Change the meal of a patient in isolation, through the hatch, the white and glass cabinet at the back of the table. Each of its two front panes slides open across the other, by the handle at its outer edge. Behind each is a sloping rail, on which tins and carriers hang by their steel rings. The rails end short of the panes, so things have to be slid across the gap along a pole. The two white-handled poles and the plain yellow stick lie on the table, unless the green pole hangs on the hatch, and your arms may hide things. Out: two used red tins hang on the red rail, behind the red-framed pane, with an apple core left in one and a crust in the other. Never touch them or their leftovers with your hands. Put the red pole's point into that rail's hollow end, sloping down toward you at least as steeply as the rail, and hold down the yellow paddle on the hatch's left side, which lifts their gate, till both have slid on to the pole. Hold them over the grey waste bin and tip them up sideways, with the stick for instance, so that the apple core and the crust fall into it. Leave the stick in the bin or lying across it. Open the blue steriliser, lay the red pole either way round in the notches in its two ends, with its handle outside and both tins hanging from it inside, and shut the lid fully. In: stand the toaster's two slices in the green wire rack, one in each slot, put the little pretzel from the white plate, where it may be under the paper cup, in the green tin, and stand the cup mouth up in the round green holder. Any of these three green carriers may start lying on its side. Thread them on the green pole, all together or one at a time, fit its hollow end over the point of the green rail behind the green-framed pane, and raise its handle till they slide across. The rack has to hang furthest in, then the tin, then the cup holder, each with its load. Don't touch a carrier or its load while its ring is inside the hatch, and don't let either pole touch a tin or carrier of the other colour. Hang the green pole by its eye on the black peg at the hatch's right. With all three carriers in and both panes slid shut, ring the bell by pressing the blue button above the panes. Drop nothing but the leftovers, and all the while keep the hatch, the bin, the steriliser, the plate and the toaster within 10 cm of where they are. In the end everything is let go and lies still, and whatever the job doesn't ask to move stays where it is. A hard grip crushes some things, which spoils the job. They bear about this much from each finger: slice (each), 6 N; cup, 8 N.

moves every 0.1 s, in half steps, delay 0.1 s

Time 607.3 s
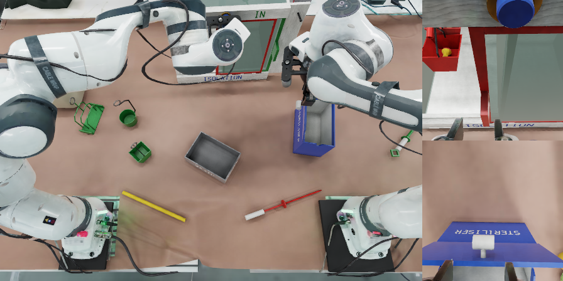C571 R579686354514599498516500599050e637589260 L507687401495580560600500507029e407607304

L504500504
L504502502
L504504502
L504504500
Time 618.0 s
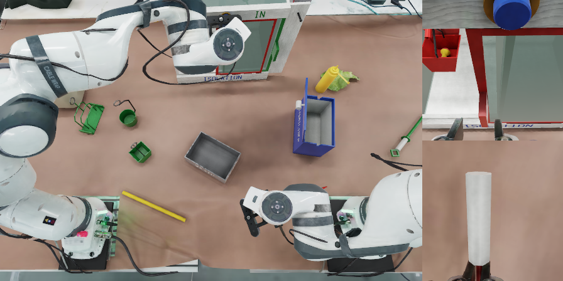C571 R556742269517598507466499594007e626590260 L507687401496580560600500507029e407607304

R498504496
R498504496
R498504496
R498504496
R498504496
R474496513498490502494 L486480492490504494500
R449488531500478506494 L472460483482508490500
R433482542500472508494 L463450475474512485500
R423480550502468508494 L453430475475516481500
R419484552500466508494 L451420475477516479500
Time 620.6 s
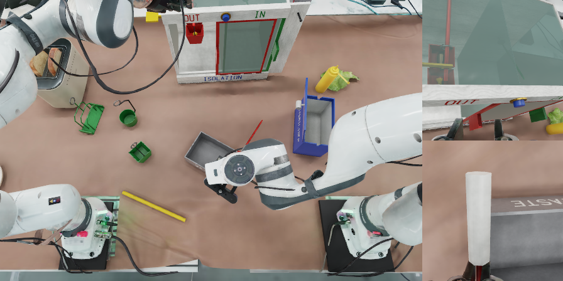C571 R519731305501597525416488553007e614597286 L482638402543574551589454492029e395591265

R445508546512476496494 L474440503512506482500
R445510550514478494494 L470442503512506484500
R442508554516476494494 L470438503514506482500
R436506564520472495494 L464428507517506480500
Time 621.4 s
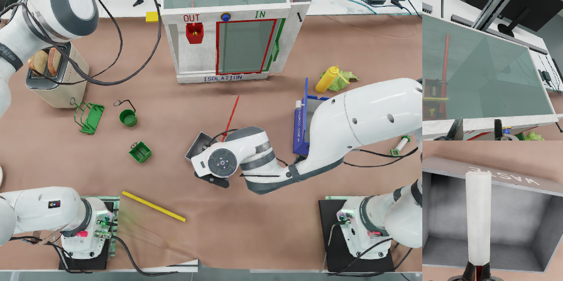C571 R507729322500592538406487531007e608603293 L468619406553559561580443485029e392591257

R449508551518480492494 L472450505516506488500
R449510551518480492494 L468452505518506489491
R446510555520478493494 L464450505518506489491
R444508562522476491494 L454444509522506489492
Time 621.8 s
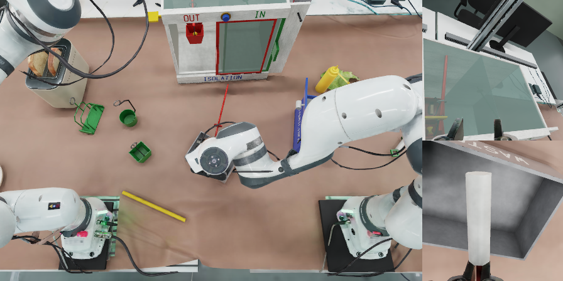C571 R503728329500590545403489522007e605606295 L461611408556551565578440481029e391591254

R451510549518480492494 L466458507518506490500
R451510549520480493494 L464456509520506493479
R449508551522478491494 L462454511522508493479
R446504559524476489494 L454448517524508493480
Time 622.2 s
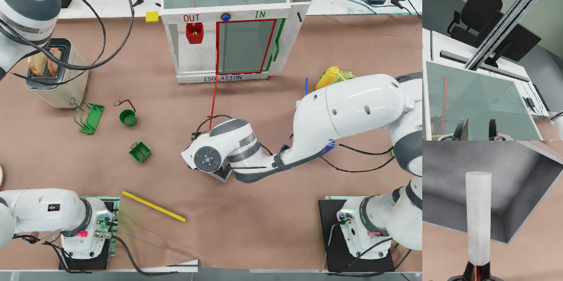C571 R498727338499585553401492510007e601609298 L450603410558542570575439475012e389591252

R453506545520482493494 L468460513520508495500
R452506557520482493494 L467464523524510499500
R452506569520482493494 L469462533530516503500
R454504575520482493494 L471464537532516505500
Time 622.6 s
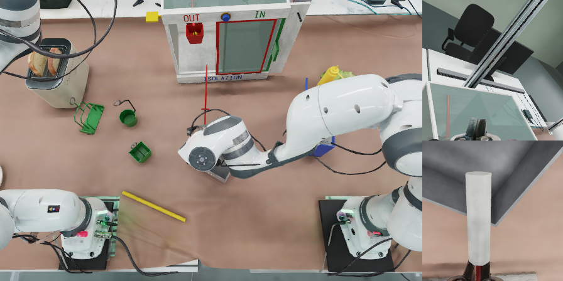C571 R493726346498580560400497502007e598612299 L441597413559534574574441468000e386590251

R460506583516488494494 L471468551534520509500
R464508589512492496494 L478474561536526513500
R468510573508494498494 L492480562530524511500
R470510579506494500494 L500494570530528513500
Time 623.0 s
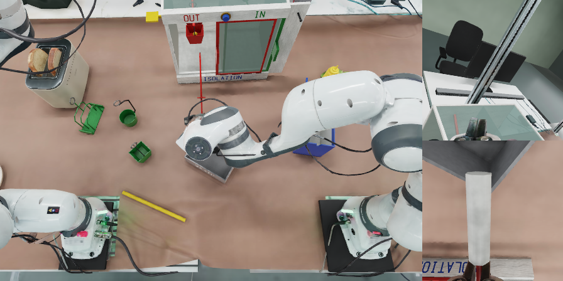C571 R491724358498577564400500497007e596615301 L431594416561526575575452455000e384590253

R472510583506494500494 L506508572530530515500
R472512573504494502494 L512508564526528513500
R472512571504494502494 L520530561522532513500
R470512567504494504494 L528548557520536515500
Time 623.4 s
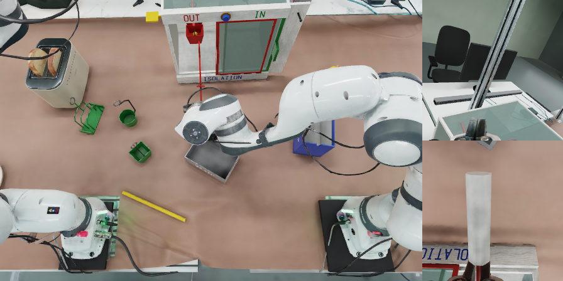C571 R490722368500576565400501498007e596618304 L428597422566524571574463444000e383590259

R471512553504492504494 L531546549518534512500
R471510545504492504494 L533556547514534512500
R473508537502492502494 L537562543514534512500
R473506533502494502494 L537566539512536512500
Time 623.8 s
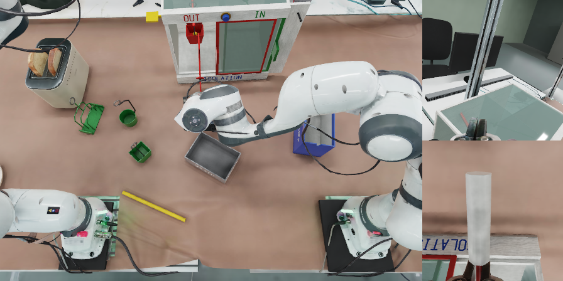C571 R490721377499576565400501498007e596620307 L428607426574528561567473431000e382590268

R473510523502494504494 L537576541512536514500
R476516513502494504494 L533580541512538516500
R478522503502494502494 L531582541510538516500
R480524501502494502494 L529584541510538518500
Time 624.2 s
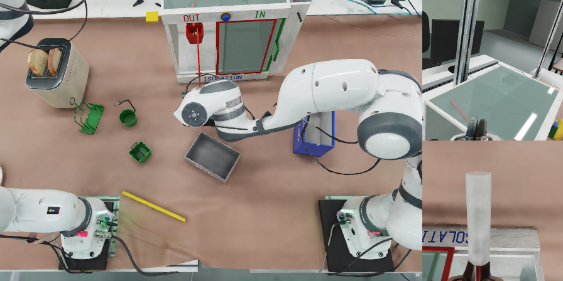C571 R489719380499576565400501497007e596621308 L432620427581532549557479420000e381591276

R480522501502494502494 L527586541510538518500
R480522501502494502494 L527584541511538518500
R480518503502494502494 L527586539512538516500
R484512504 L525588539512540516500
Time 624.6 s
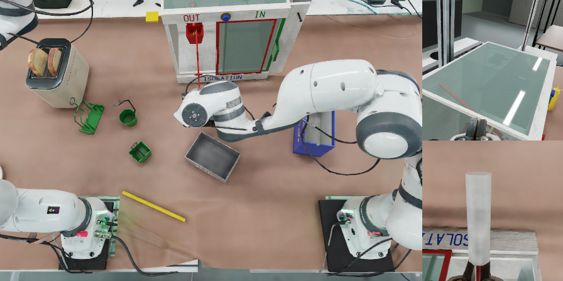C571 R488721380498576565400501496007e595621308 L434632429584538538547485413000e381593285

R490506502 L525586539510538516500
R494498500 L523588539510538516500
R498494498 L525588539510540516500
R500494496 L525586537510540514500
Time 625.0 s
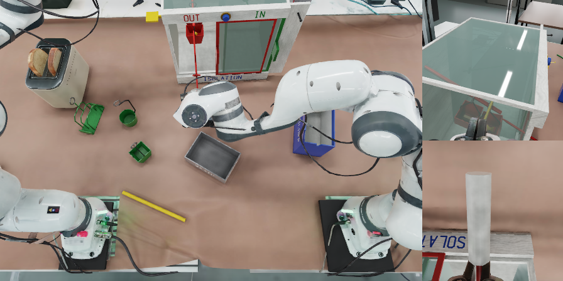C571 R486723381496576565400500494007e594623309 L436647432585547524532491406000e381598297

R502494498 L525588539510540514500
R504496498 L527592539510540514500
R506496498 L527590537510538514500
R506496500 L533584535510536512500
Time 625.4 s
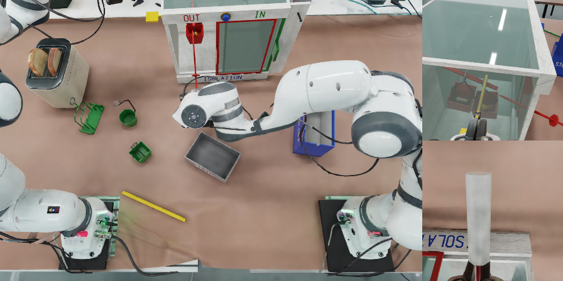C571 R486722380496575566400500494007e594623309 L436661434583555512518495402000e382604308

R506496498 L535574531508534510500
R506496498 L535562527508530506500
R506498498 L531550525508526504500
R506498498 L527540523508522502500
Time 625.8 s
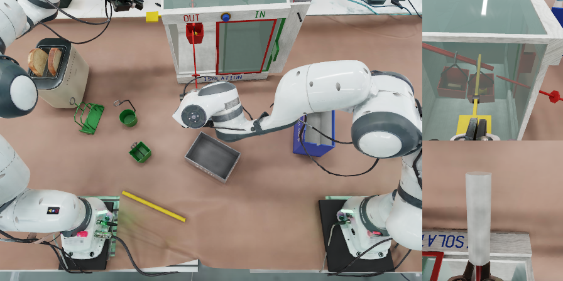C571 R486722380496575566400500494007e594623309 L439672436579561503506497400000e383611316

R506498498 L527532519506518500500
R506498498 L528524515506514498500
R506498498 L530522513504514496500
R506498498 L530522511504512496500
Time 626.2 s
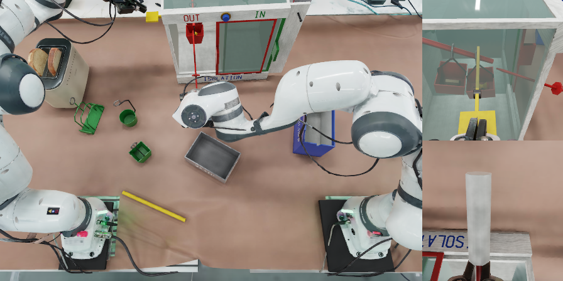C571 R486722380496575566400500494007e594623309 L440676438578563500503498400000e383614319

R506498498 L530522511506512496500
R506498498 L530524511506510496500
R506498500 L526520513506510496500
R504498500 L524516515506508496500
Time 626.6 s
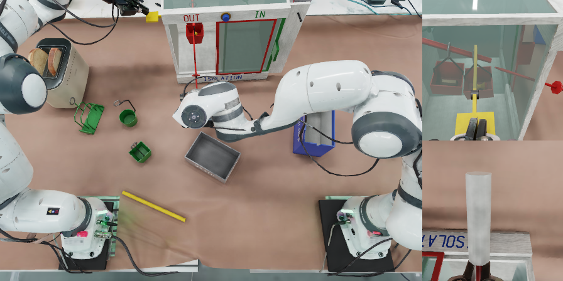C571 R486722380496575566400500494007e594623309 L442678437578563499501497400000e384615320

L520512515506508496500
L520510515506508496500
L520510515506508496500
L520510515506508496500
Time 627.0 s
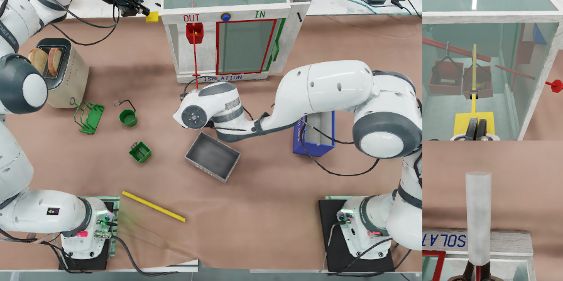C571 R486722380496575566400500494007e594623309 L442679437578562499501497400000e384615321

L516508514506506496500
L510506512504504498500
L504502510
L498496504
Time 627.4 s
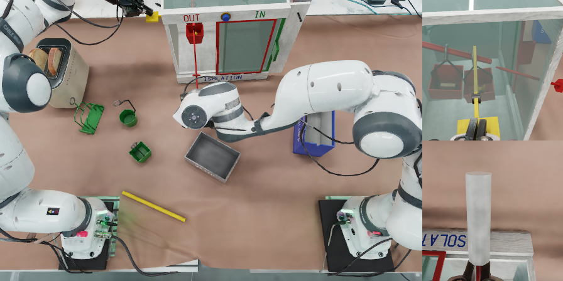C571 R486722380496575566400500494007e594623309 L445681439579562498498500400000e385617322

L496494500
L496494496
L496496494
L498498492
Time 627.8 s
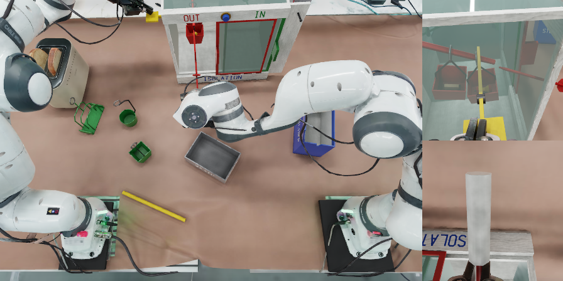C571 R486722380496575566400500494007e594623309 L445680440579562499498500400000e384618323

L500500492
L500500492
L500500492
L500500492
L498500492
L498500494
L498500494
L498498494
R500496502 L498498496
R500492504 L498498496
R500488506
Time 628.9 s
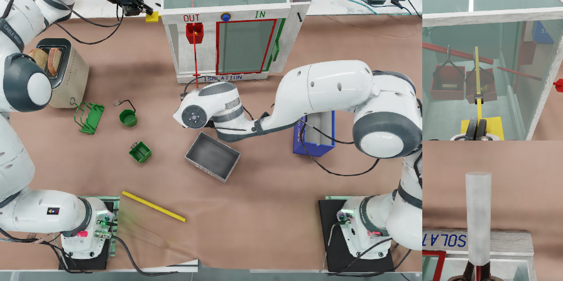C571 R486722380496575566400500494007e594623309 L445680439579562498497500400000e384618323

R500486506
R500484506
R498484506
R498486504
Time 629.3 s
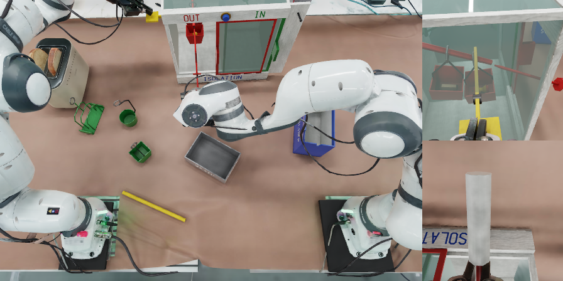C571 R487721381497575566400500495007e595622309 L445680439579562498497500400000e384617322

R498490502
R498492500
R498494500
R498496500
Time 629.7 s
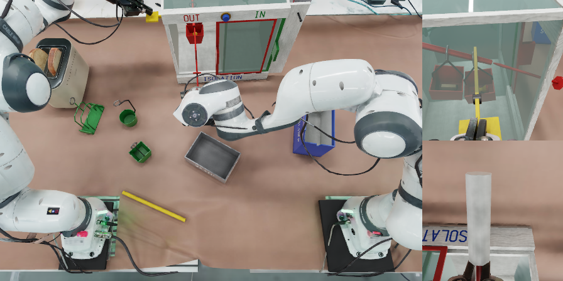C571 R487720382496575566400500495007e595622309 L445680439579562498497500400000e384617322

R498496500
R498496498
hold
hold
R498502496
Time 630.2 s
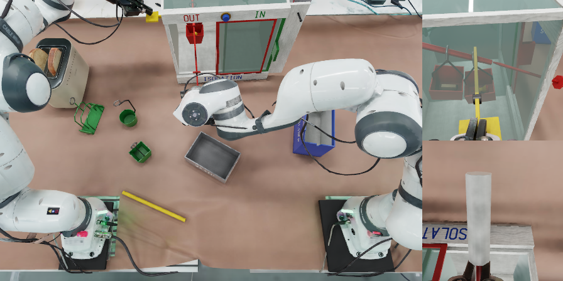C571 R487719382496574567400500494007e595622309 L445680439579562498497500400000e384617322

R500504498
R500504498
hold
hold
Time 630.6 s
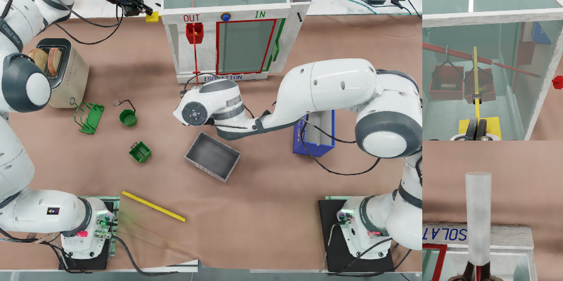C571 R487719382496575566400500494007e595622309 L445680439579562498497500400000e384617322

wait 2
R498500504
R498498506
R498498508
R498498510
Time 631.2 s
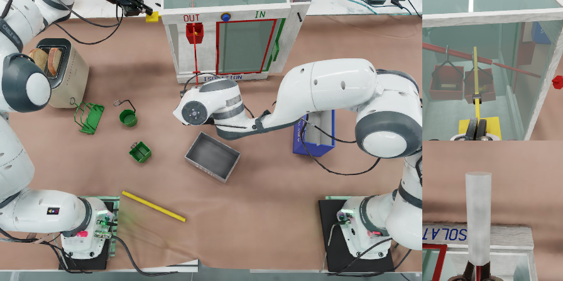C571 R487719382496575566400500494007e595622309 L445680439579562498497500400000e384617322

R498498510
R498500510
R498500510
R498500512
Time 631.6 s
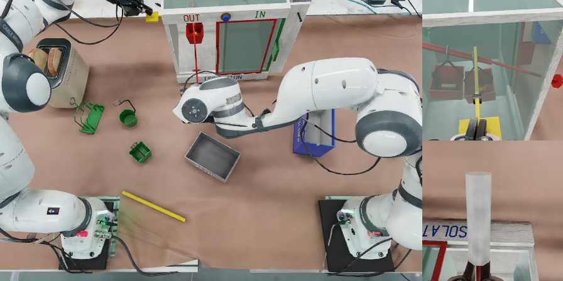C571 R487718383496575566400500494007e595622309 L445680439579562498497500400000e384617322

R496500512
R496500512
R494502510
R494504506
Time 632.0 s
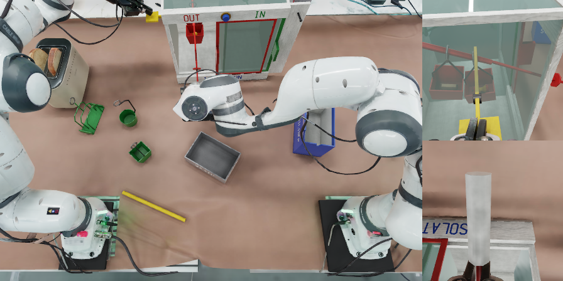C571 R487717384496575566400500494007e596622309 L444680439579562498497500400000e384617322

R494506504
R494508504
R494508504
R494508504
R496508502
R496508502
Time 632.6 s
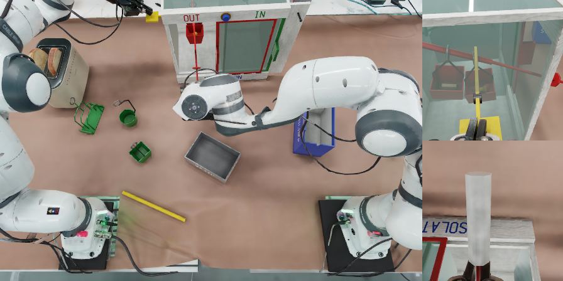C571 R487717385496575566400500494007e596622310 L444680439579562498497500400000e384617322

R496506500
R498504500
hold
hold
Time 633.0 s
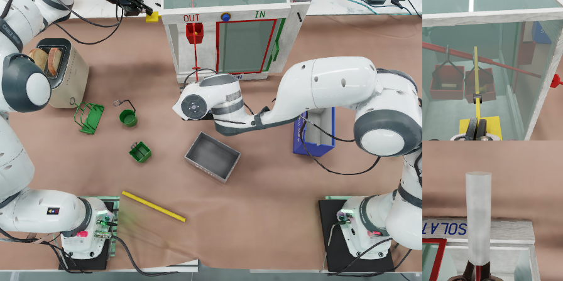C571 R486718385496576565400500494007e595623310 L444680439579562498497500400000e384617323

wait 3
L502512500
L502520500
L502526500
L500528498
L500528498
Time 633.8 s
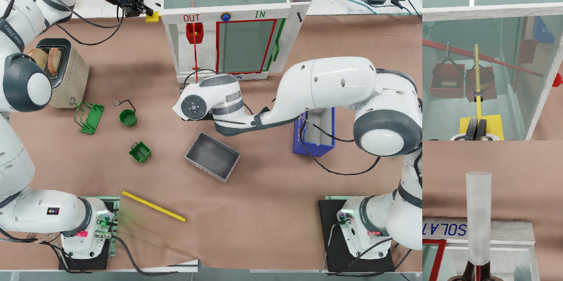C571 R486718385496576565400500494007e595623310 L445682439579562498498500400000e384618323

L500526496
L500528496
L500532496
L500534496
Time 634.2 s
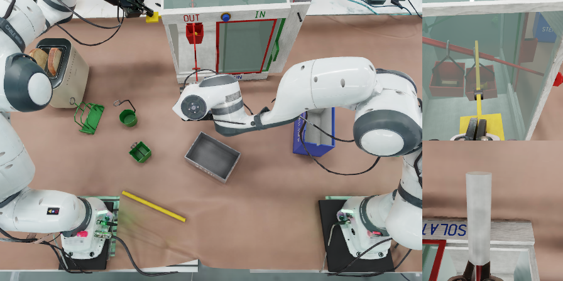C571 R486718385496576565400500494007e595623310 L445682439579562498498499400000e384618323

L500532496
L500530496
L500526496
L500526496
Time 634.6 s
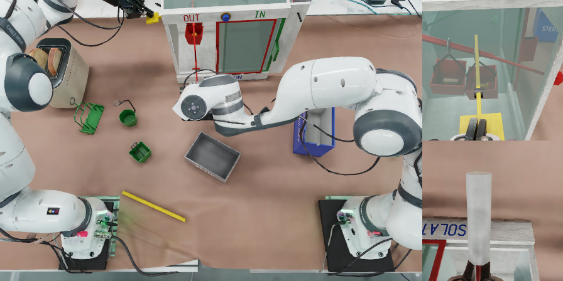C571 R486718385496576565400500494007e595623310 L445683439578562498498499400000e384618323

L500522496
L500516496
L500508496
L500504496
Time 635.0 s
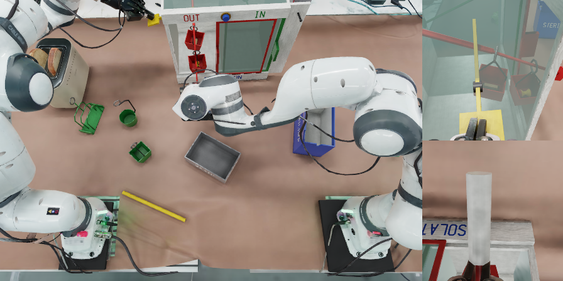C571 R486718385496576565400500494007e595623310 L445686439578562498498500400000e385619324

L500504496
L500504496
L500504496
L500504496
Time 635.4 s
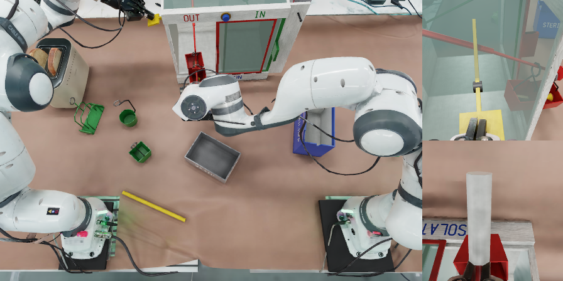C571 R486718385496575565400500494007e595623310 L445686439578562498498500400000e385619324

L500504496
L500504496
L500504496
L500504496
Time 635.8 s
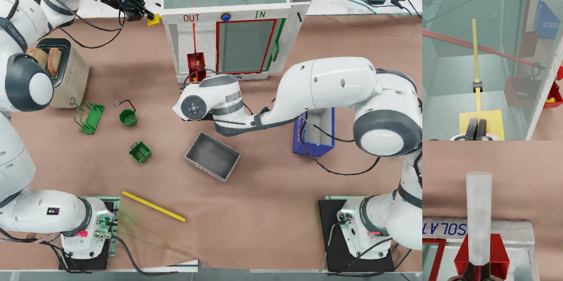C571 R486718385496575566400500494007e595623310 L445686439578562498498500400000e385619324

L500504496
L500504496
L500504496
L500504496
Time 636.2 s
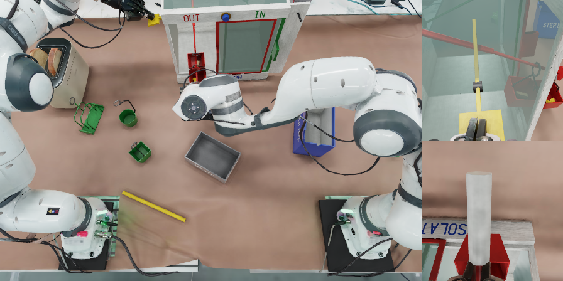C571 R486718385496575566400501494007e595623310 L445686439578562498498500400000e385619323

R500504490 L500488496
R501508480 L500472496
R501512470 L494454496
R503516462 L486436496
R505508452498502500494 L466422483
R507500446 L447416471
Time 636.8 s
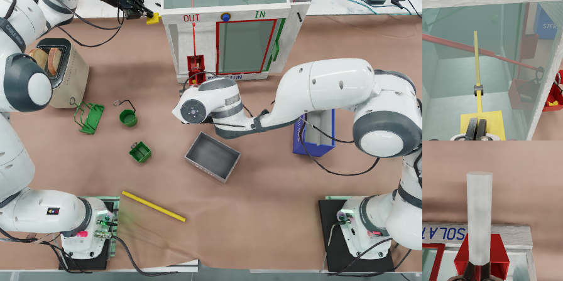C571 R486720382496575566400500494007e595623309 L444683440578562499497502400000e384618323

R512490444496502500494 L431418460
R518480442494504500494 L446428430494502504500
R526472441494504500494 L469440405496504506500
R532466437492506500494 L491450382498504508500
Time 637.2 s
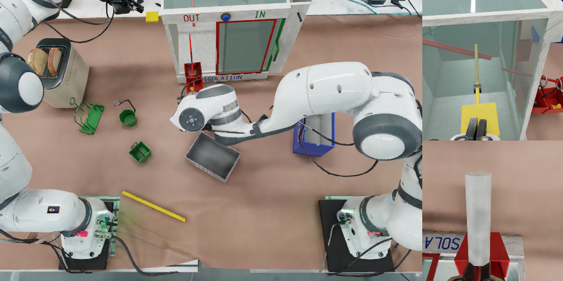C571 R484721376495576565400500492007e594623308 L437676438579562499498502400000e382615320

R533472447492506498494 L501460396498504508500
R538474443490508498494 L503464392500504508500
R538476441488508498494 L503468390502504510500
R536476435488508498494 L503470384502504512500
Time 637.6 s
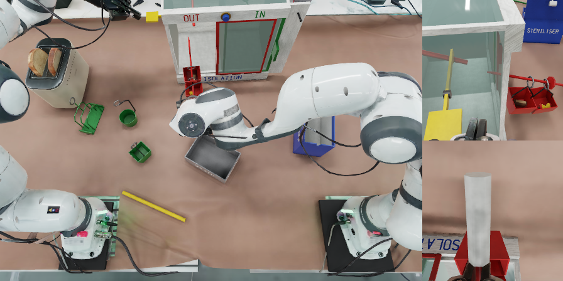C571 R483718370494577564400500491007e595619305 L437673425577563497496500400000e382605309

R536478445488508498494 L501472404502502510500
R536476445488506498494 L503468400504502510500
R536476443488506498494 L503468396504502510500
R538476437488506498494 L503470388504504512500
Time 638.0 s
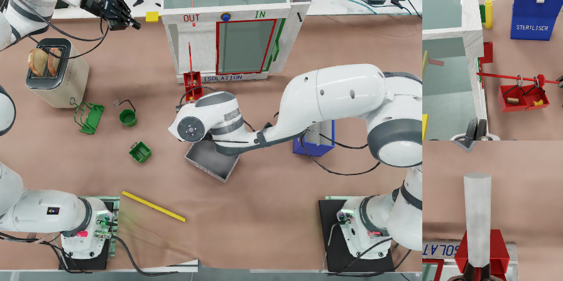C571 R484716363494579561400499492007e596616303 L438671413575566496495500400000e383599299

R537478447490506498494 L503470406504504510500
R538476445490506498494 L503470402504504510500
R538476443488506498494 L503470398504502510500
R538474437486508498494 L505470390504502512500
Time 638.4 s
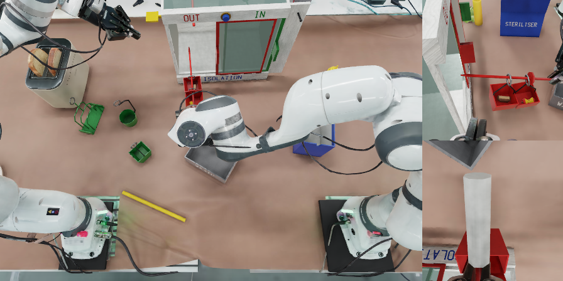C571 R484714357494580559400499491007e598614301 L439670401573568495493500400000e383594288

R537478447488506498494 L505472408504502510500
R537482463492506496494 L505468404504502512500
R537486477494506496494 L505468400504502512500
R534490485494506496494 L505468392504502514500
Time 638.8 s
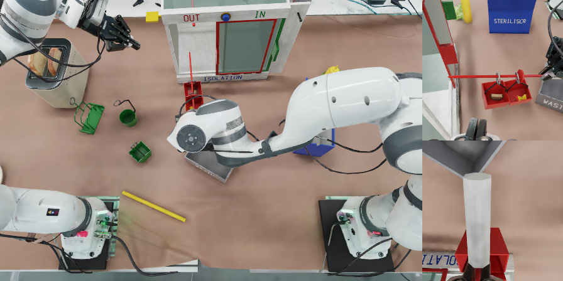C571 R485712351494582558400499492007e599612299 L441669389570571495491502400000e383591277

R530492485492506498494 L504470410502500512500
R530492485492506498494 L505470406502498514500
R526490487494504498494 L505470402502498514500
R520490491 L507470394502498516500
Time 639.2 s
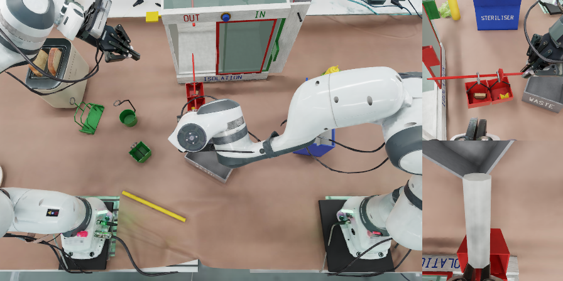C571 R487712350496583556400499494007e600611299 L442667377567574494488503401000e382590265

R510494494 L504472412502498514500
R504498496 L503472408504498514500
L503472404504498514500
R496504502 L505474394504498516500
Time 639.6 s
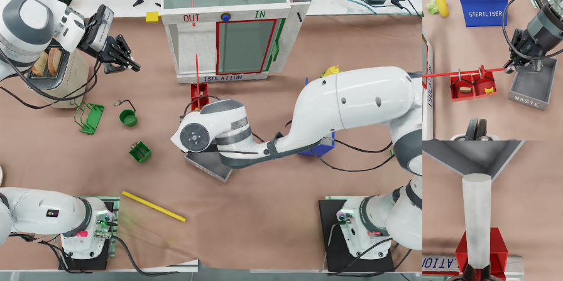C571 R489710349497583555400500495007e602609298 L444665367564577494486503401000e382590255

R494502502 L502474412502496514500
R494502502 L503474406502498514500
R494502502 L503474402502498516500
R494502502 L503476390502500518500
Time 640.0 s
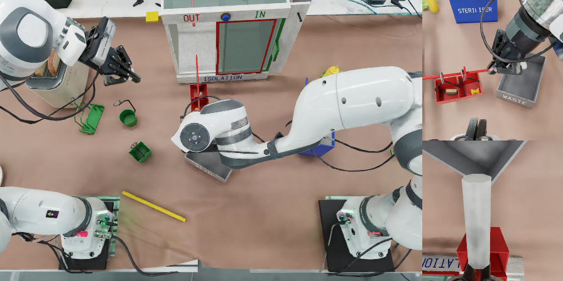C571 R490710349497583555400500494007e602609298 L445664355560580494485504401000e381592242

R494502502 L503478408502498516500
R494502502 L501478404502498516500
R494502502 L501478398502498516500
R494502502 L501480388502500518500
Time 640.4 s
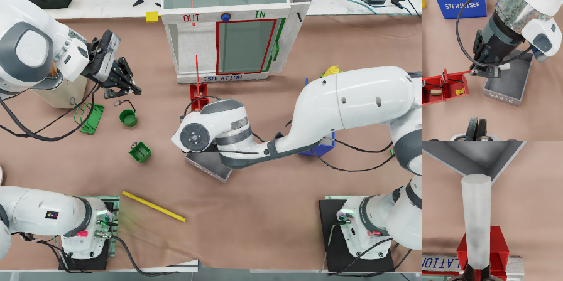C571 R490710349497583555400500494007e602609298 L447663343555583494483505402000e380595232

R494502502 L499480408502498516500
R494502502 L499482404504498516500
R494504502 L499484400504498518500
R494504500 L499486390503500520500
